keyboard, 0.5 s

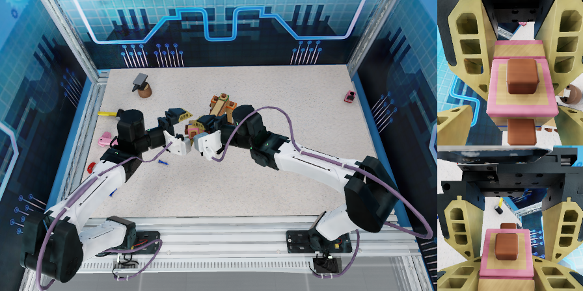R -77 684 442, -89 28 36, -6 -85 53, 31. L -98 691 458, 83 25 49, 5 86 -51, 69. Camera 933, -2 87 49, 100 2 0

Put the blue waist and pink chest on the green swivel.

R> f1 x14 L> z23
